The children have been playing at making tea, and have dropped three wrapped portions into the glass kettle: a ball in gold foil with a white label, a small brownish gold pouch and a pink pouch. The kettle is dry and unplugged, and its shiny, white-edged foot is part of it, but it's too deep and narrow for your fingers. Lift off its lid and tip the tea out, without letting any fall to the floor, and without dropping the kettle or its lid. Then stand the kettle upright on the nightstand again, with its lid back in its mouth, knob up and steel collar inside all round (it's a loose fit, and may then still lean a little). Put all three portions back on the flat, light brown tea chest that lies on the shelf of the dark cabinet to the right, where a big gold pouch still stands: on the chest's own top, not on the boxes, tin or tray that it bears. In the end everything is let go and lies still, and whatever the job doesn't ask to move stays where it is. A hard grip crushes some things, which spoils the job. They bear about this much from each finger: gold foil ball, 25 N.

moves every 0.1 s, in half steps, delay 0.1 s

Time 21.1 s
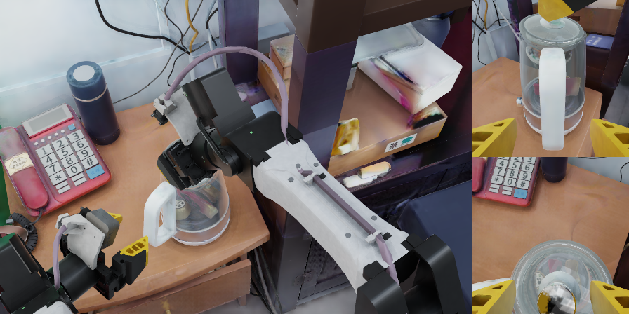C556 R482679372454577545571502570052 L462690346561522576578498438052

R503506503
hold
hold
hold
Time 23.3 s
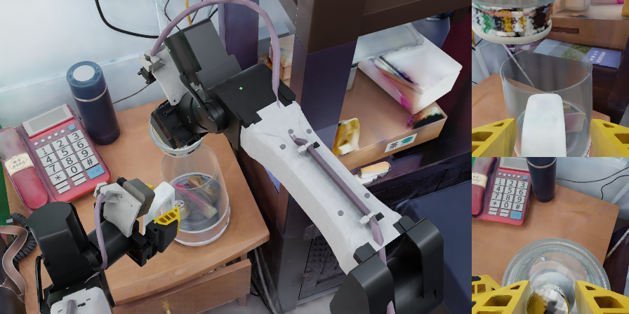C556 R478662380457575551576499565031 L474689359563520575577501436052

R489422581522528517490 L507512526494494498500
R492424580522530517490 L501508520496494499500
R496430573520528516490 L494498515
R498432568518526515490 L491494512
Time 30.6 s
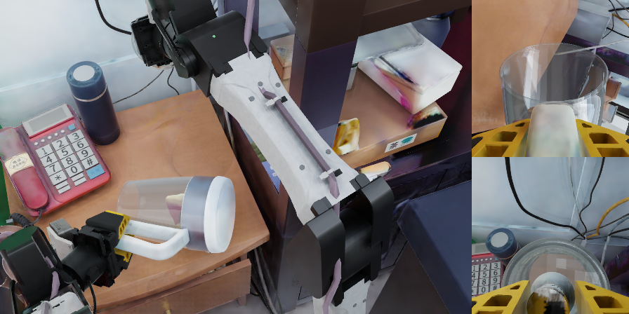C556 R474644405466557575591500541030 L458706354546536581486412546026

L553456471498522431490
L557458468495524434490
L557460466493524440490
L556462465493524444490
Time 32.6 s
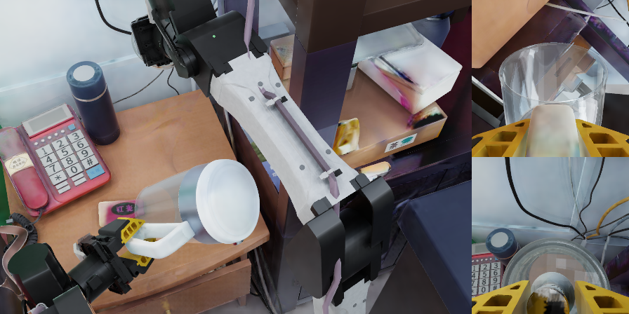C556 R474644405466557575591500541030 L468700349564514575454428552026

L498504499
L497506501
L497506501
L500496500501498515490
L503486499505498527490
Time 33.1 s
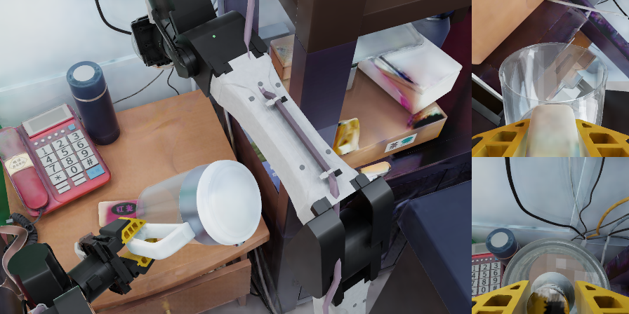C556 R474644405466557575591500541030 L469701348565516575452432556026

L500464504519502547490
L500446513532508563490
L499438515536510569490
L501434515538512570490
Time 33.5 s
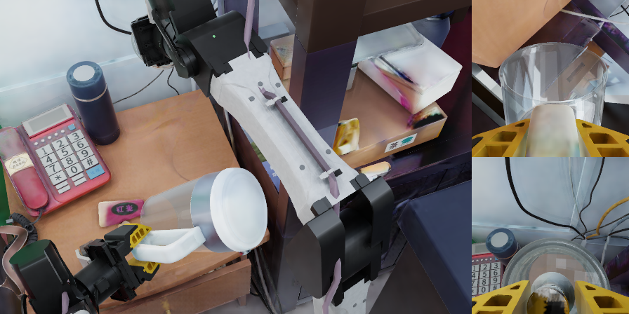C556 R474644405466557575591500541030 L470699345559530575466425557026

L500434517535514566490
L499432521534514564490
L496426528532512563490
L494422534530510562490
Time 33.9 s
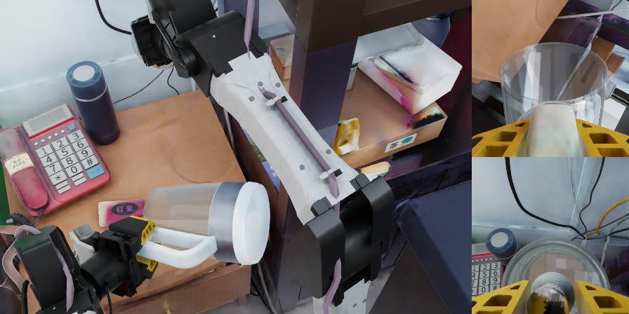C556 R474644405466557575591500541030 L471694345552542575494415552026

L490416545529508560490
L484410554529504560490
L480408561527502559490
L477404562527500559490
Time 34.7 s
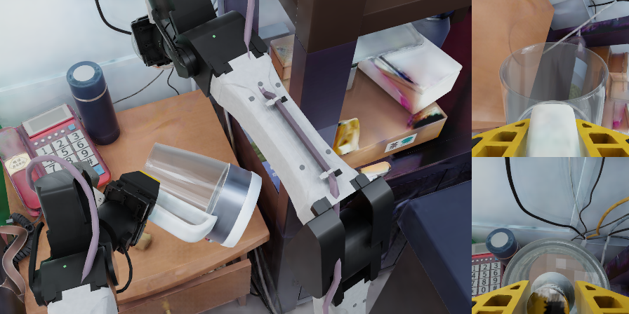C556 R474644405466557575591500541030 L469678357529553580543419539026

L474428571522492561490
L471430572523490564490
L470432574525488565490
L470432576527486565490
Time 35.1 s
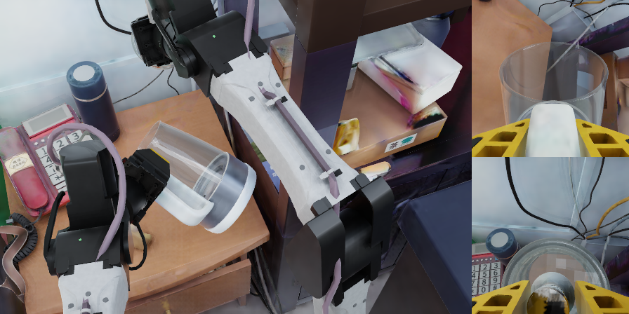C556 R474644405466557575591500541030 L470675364516556581563431535026

L469432578529486566490
L469432578530484569490
L471434579532484569490
L473436579531482571490
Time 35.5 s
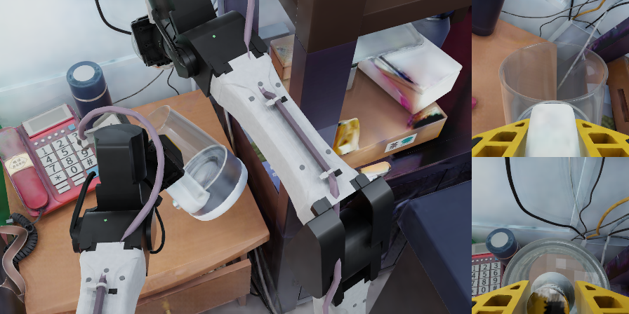C556 R474644405466557575591500541030 L472676372504553585580447529026

L471440579531480571490
L472444577531478571490
L468446576530476573490
L467450571529474572490
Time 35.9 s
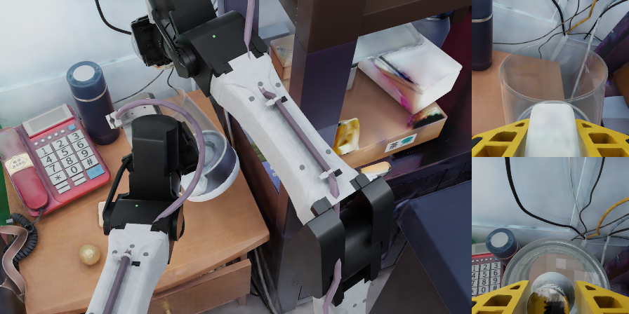C556 R474644405466557575591500541030 L475677382494544590591466523026

L467456565527472570490
L468458558525470565490
L467456550521470559490
L460450532517470547490
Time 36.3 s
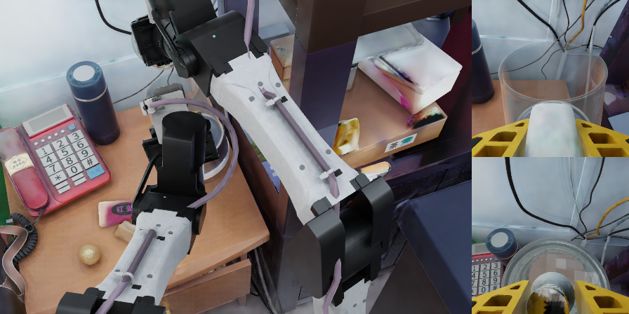C556 R474644405466557575591500541030 L478680390486535592597486521026

L462446528518472537490
L464434529521472529490
L468432529523474525490
L471436528521474525490
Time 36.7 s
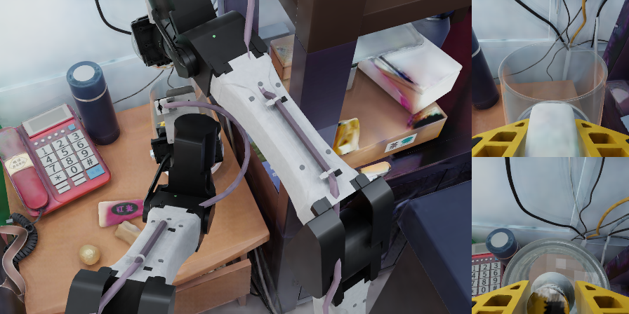C556 R474644405466557575591500541030 L479683392483535592597492521026

L472436530521474523490
L470434529521474523490
L470432529521474523490
L466424528524472522490
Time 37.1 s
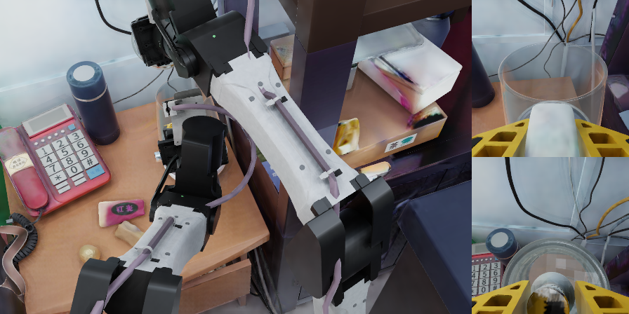C556 R474644405466557575591500541030 L481687393483536592598494521026

L462418527524472522490
L461414526524472522490
L459414525524472522490
L459414525524474522490
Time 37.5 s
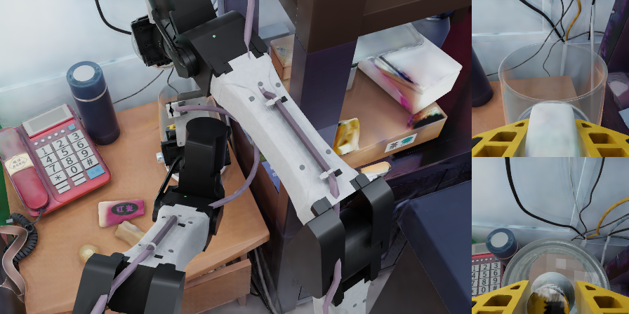C556 R474644405466557575591500541030 L481687393482535592598494521026

L461414526522474521490
L461420520521474518490
L462438511516476514490
L465464502508478512490
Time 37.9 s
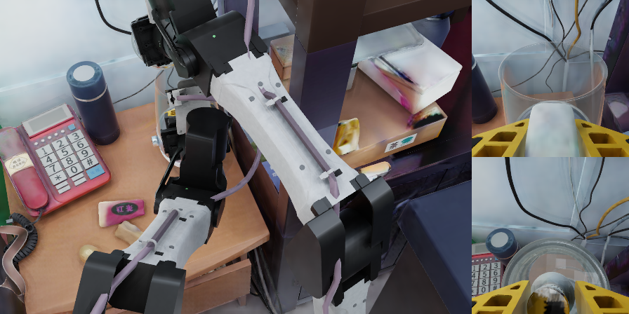C556 R474644405466557575591500541030 L480678397478525594597496524025

L468490495501482509490
L475502493500484506490
L481502493499488504490
L487504495499492502490
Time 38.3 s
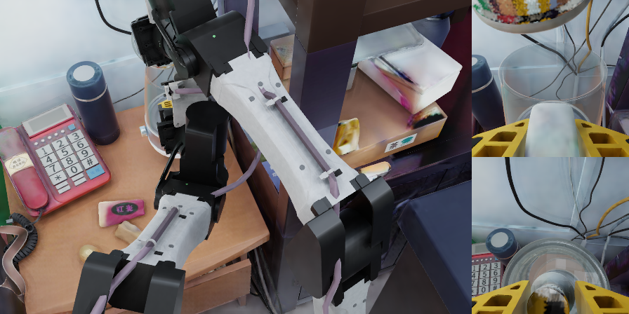C556 R474644405466557575591500541030 L477676397470523593595500530025

L495504496
L499504497
L501504498
L503504499
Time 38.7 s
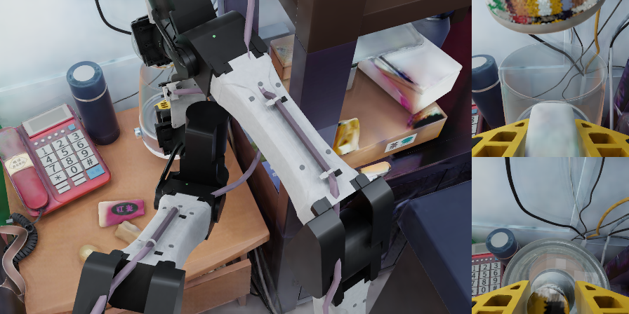C556 R474644405466557575591500541030 L476676397468523592595501532025

L502528501
L502550501
L500572500
L498592493489502502490
L497596490484502503490
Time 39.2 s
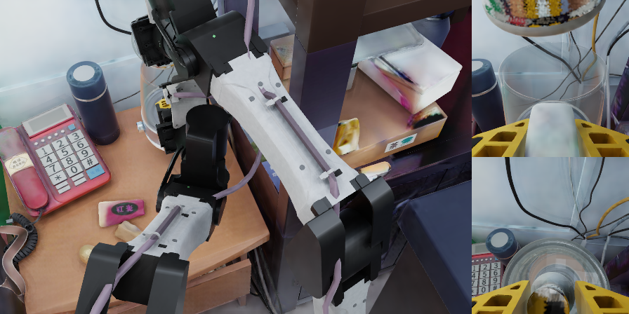C556 R474644405466557575591500541030 L476679398469519593595498532025

L498582489487502501490
L497560490492502499490
L498544493
L498538493
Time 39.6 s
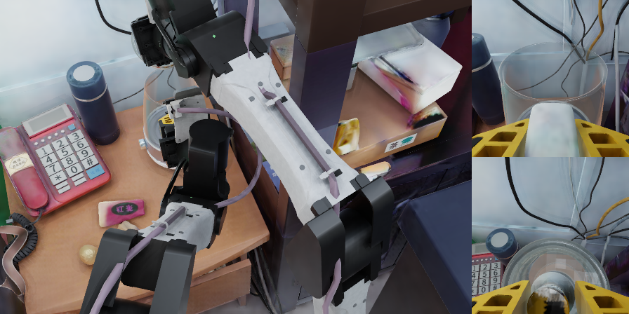C556 R474644405466557575591500541030 L476687398469522592595500532025

L499542491
L498548489493502502490
L498554489491502501490
L498552489491502501490
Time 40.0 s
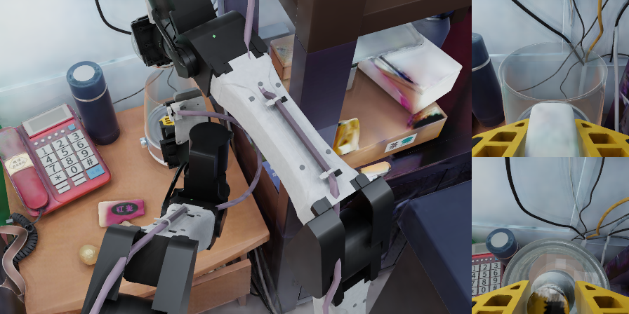C556 R474644405466557575591500541030 L476688398469520593595499532025

L498544489491502501490
L498536489492502499490
L498530489494502500490
L498528489494502500490
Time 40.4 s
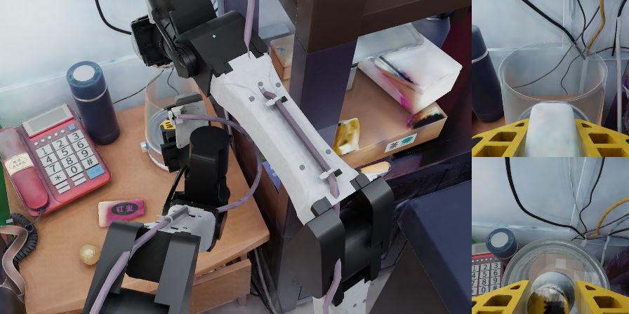C556 R474644405466557575591500541030 L476690398469521593595500532025

L498528489494502500490
L498528489494502500490
L499526491494502500490
L499526491494502500490
L501524492493502502490
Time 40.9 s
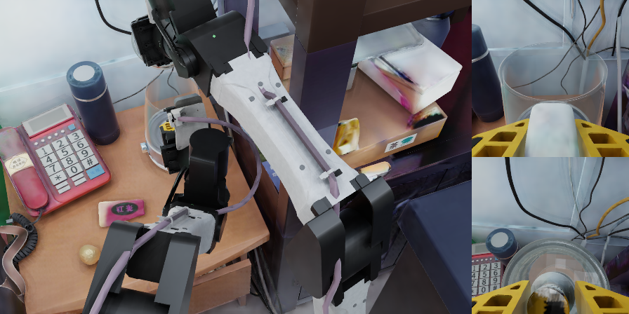C556 R474644405466557575591500541030 L476691398469520593595499532025

L503524492491502501490
L502524494491502501490
L500522494493502502490
L500522494493502502490
L502522494493502502490
L502522494493502502490
L500520494493500502490
L500520494493500502490
L498520495493500502490
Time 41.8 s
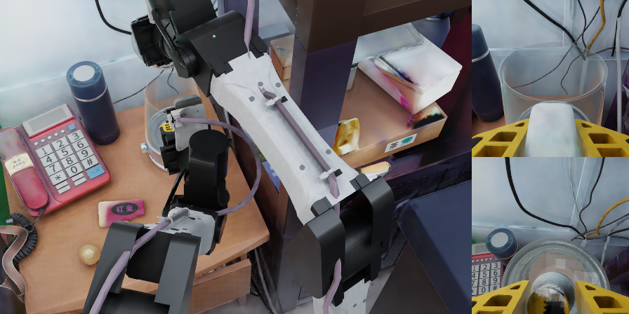C556 R474644405466557575591500541030 L476691397469520593595499532025

L498520495493500502490
L500518496493500502490
L500518496493500502490
L499518497
L499518497
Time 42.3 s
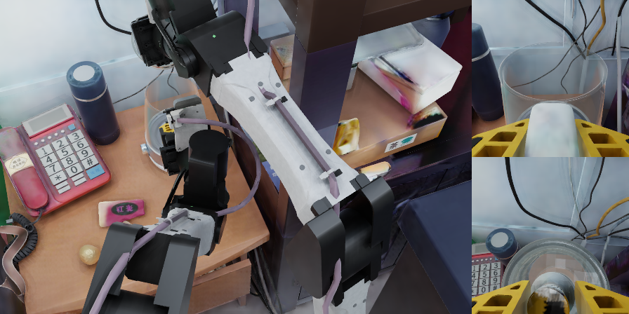C556 R474644405466557575591500541030 L476691397469521593595499532025

L499518497
L498518499496500500528
L498516499496500500528
L500512500497500501522
L504482512509500499500
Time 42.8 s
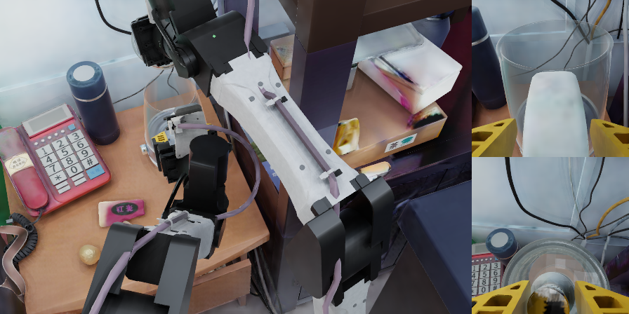C556 R474644405466557575591500541030 L476696395469526591595502532052

L503476514510500497500
L502482511507500498500
L509468486
L518454462
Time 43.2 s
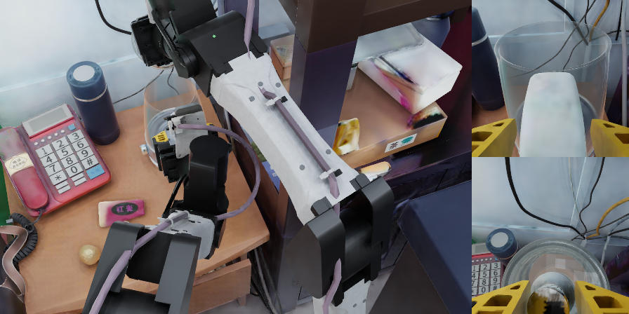C556 R474644405466557575591500541030 L476695396469525592595501532052

L523442438
L523430421507498498500
L515434425510496497500
L489430455500494494511
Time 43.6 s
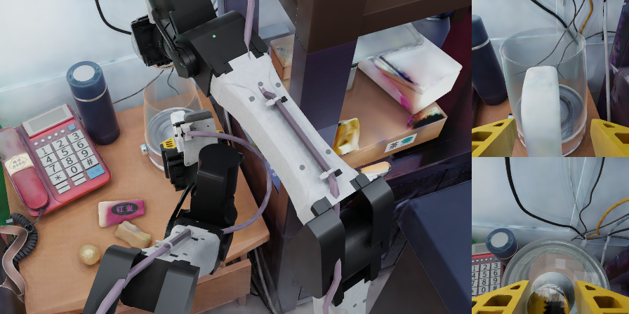C556 R474644405466557575591500541030 L482688386472524593596502529052

L466426483492494493511
L470426502499496491505
R498516506494502498490 L450414507507496486500
R498532510486502497490 L434432499499498487500
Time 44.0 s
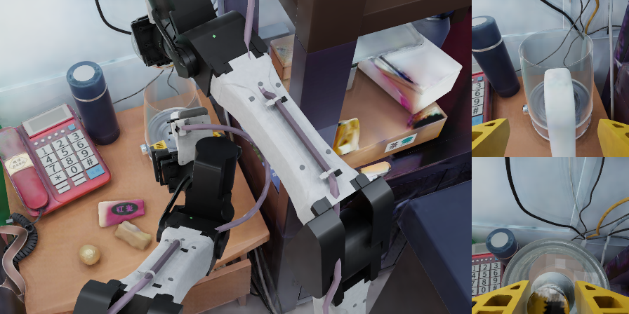C556 R474644405466557575591500541030 L477684384471534589595505530063

R496546516482504497490 L417440495494498487500
R492536523485504501490 L444438501502502488500
R488546526483504500490 L451436501504504489500
R488554527478504501490 L443440498498504489500
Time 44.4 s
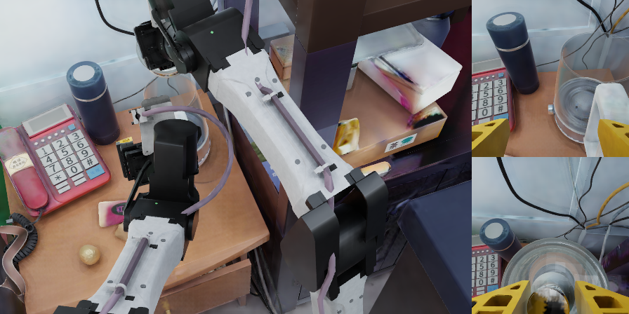C556 R475649405469564570592501540030 L465682383470543585595503532063

R487562529477506500490 L425438496493502489500
R488550526482506502490 L447436500503504492500
R488548521483504500490 L451434499504506495500
R489544517483502500490 L444440494496506494500
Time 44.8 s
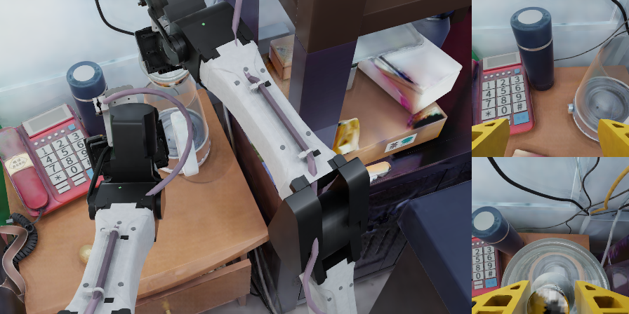C556 R474657408471572564592504538030 L454680382472552581595501533063

R491548518483502500490 L424438493493504495500
R492542516485502499490 L444440501
R493542514485502499490 L448456502497506497506
R491538514488502498490 L449474500489508496506
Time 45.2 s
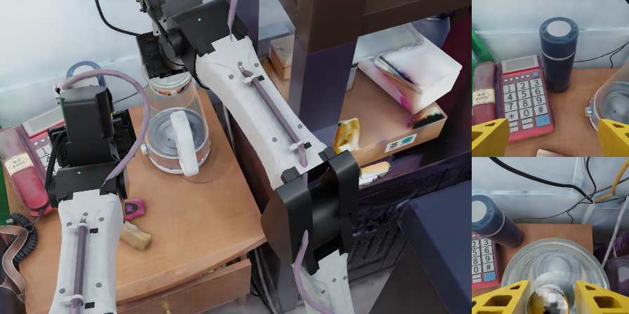C556 R474663408472576558593505537030 L443673381472557577594500533065

R491536512488502498490 L436472500489504496500
R491538512490502498490 L444470501492504497500
R491530512492502499490 L469472503
R494524511494502500490 L475476504499506497500
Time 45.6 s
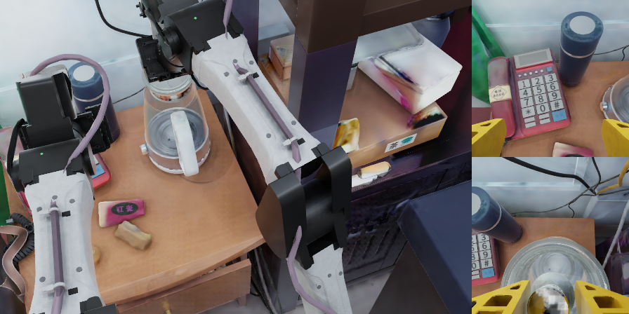C556 R474665409473579556593505537030 L433671380474563573594500533068

R494522511 L476480502496504499500
R494520511 L470480500
R494520511 L472480500500502500500
R494520511 L477482500498502499500
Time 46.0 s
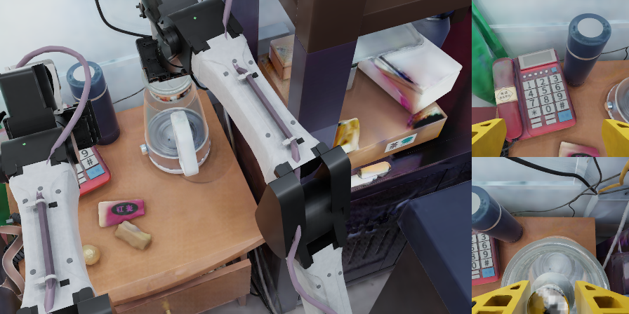C556 R474666409473579555593506537030 L430670380476566571595500532068

R497518509 L478482501
R498510506 L479482499500502500500
L479482499500500500500
R500496500 L483484500
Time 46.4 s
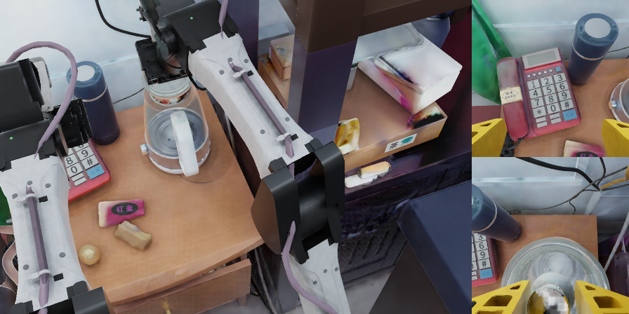C556 R473669410474580554593506536030 L427669380477568570595500532068

R500496500 L489486500
L492488499
L492488497
L492488497
L492488497
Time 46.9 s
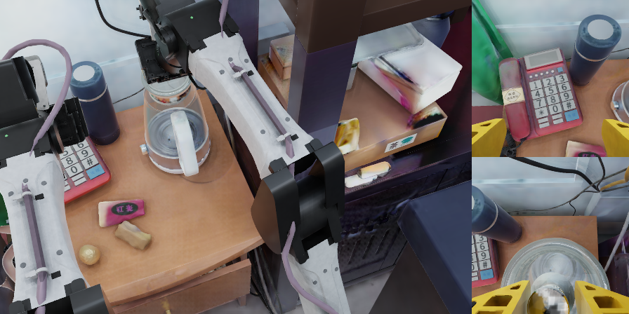C556 R473668410474580554593506536030 L427669380477568570595500532068

L494488500
L496492499
L500496500
hold
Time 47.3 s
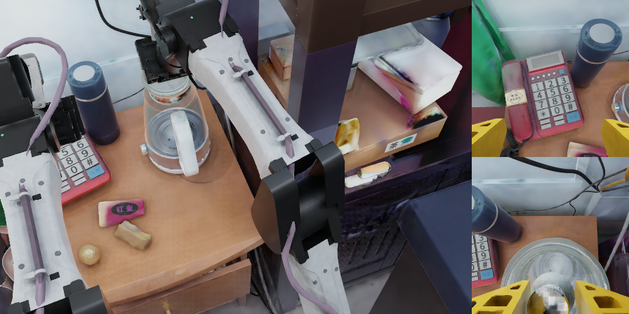C556 R473668410474580554593506536030 L426668380476567570595500532068

hold
R499514502
R498528506
R499544504
R504550495
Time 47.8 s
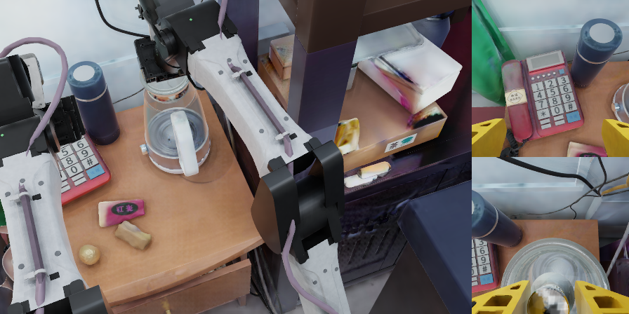C556 R472672412474579555593506536030 L426668380476567570595500532068

R505532491
R506516489
R506504489
R509502486
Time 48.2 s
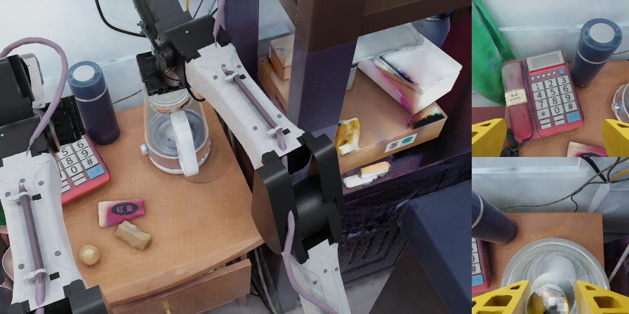C556 R472679412474581553593506535030 L426668380476567570595500532068

R507502486
R507506486
R506512485
R506514485
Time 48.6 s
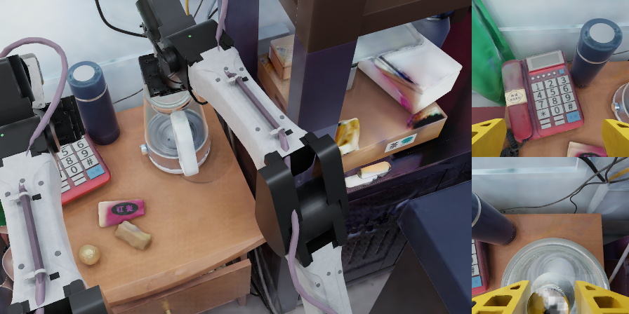C556 R473680412474580554593506535030 L426668380476567570595500532068

R504512484
R504512484
R503510486
R503510486
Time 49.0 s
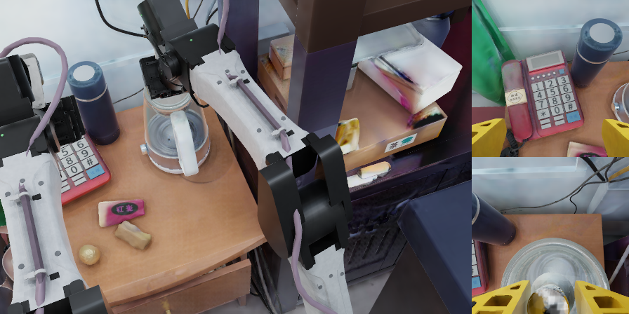C556 R473680412474579555593507535030 L426668380476567570595500532068

R503510486
R503510486
R503510486
R502508488
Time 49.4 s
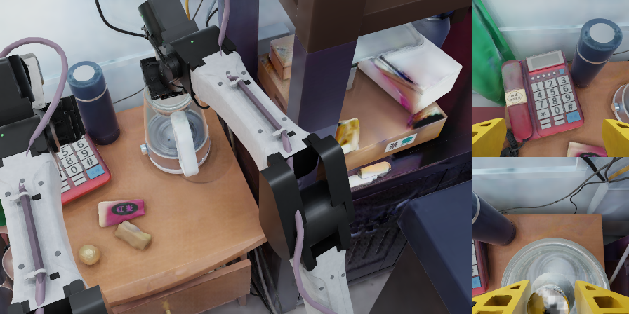C556 R473680412473579555593507535030 L426668380476567570595500532068

R502508490
R502508494
R501508496
R501508496
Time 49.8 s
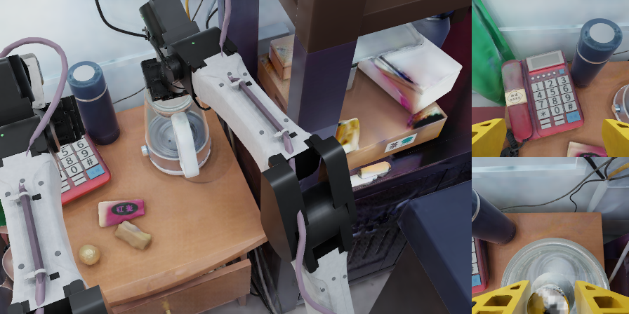C556 R474680411473579555593507535030 L426668380476567570595500532068

R501506498
R503506499
R503506499
R501506498
R501506498
R500506500
R500506500
R500504500
R500504500
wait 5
R500504500500500500522
R500504500500500500522
R501504498498500499518
R499496504
R498496506
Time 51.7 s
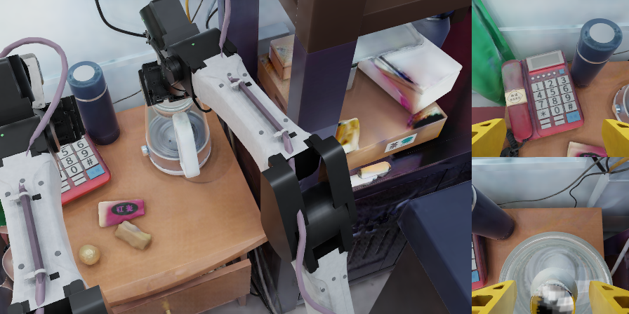C556 R474681410474580554593506535051 L426668380476567570595500532068

R497496503
R503464491
R512436474
R517406459
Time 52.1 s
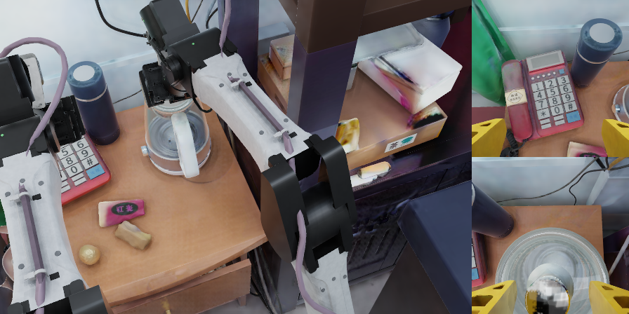C556 R476682407477584550594505535051 L426668380476567570595500532068

R514370456512500509500
R499382446521498512500
R485412437526498516500
R480462420519498511500
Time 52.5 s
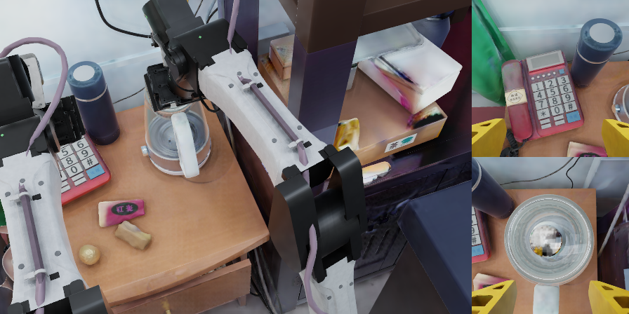C556 R477672398474582551593506537051 L426668380476567570595500532068

R490488445509502505500
R494506453508504503500
R492508452511506504500
R489508432511504504500
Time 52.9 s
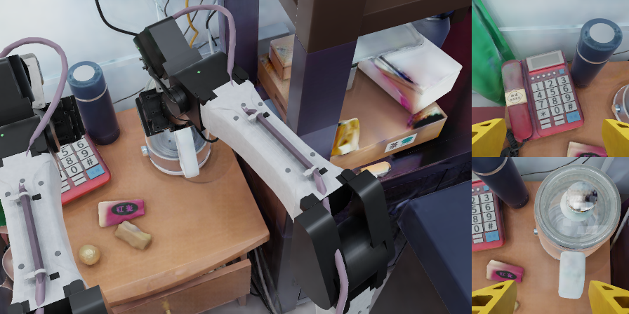C556 R476678388474582551592505539051 L426668380476567570595500532068

R490490452512504507500
R491490454512506507500
R490500452512508507500
R485512437511506506500
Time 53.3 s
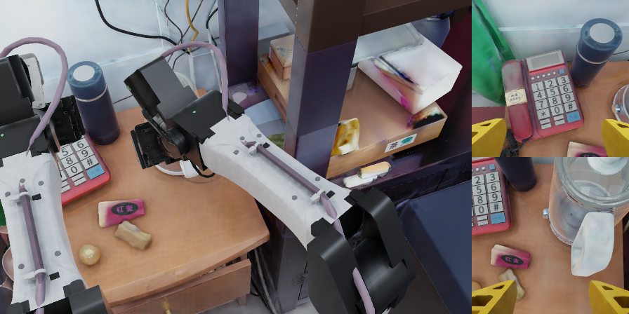C556 R474683377473581552592505540051 L426668380476567570595500532068

R488500457511506506500
R484500462511508506500
R479504460511508506500
R471514447509506505500
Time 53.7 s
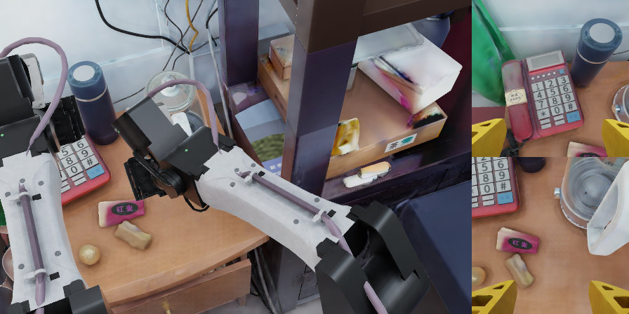C556 R470689367473581552591504541051 L426668380476567570595500532068

R478502466509508505500
R474502471509510505500
R464506472509510505500
R455522460505508504500
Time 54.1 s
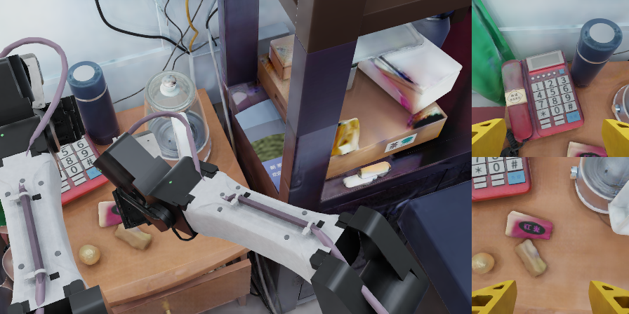C556 R466693359474581552591503541051 L426668380476567570595500532068

R468516477503508503500
R464526482502510501500
R453528483503510499500
R437536474501508498500
